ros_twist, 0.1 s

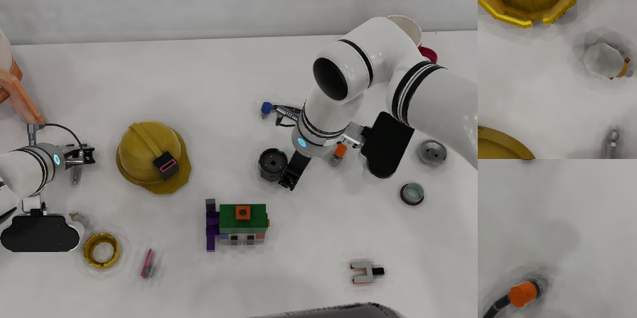R 416 -100 22, 8 11 -99, -81 58 0, 18. L 503 235 16, 56 -8 -82, 12 99 -1, 14. Camera 98 21 775, 43 -5 -90, -12 -99 0

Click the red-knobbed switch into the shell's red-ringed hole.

right_twist: {linear: {x: -0.005, y: 0.003, z: 0.138}, angular: {x: 0.04, y: 0.01, z: 0.02}}
right_gripper: {position: 0.006}
left_twist: {linear: {x: -0.001, y: -0.014, z: 0.144}, angular: {x: -0.05, y: 0.00, z: -0.01}}
left_gripper: {position: 0.003}
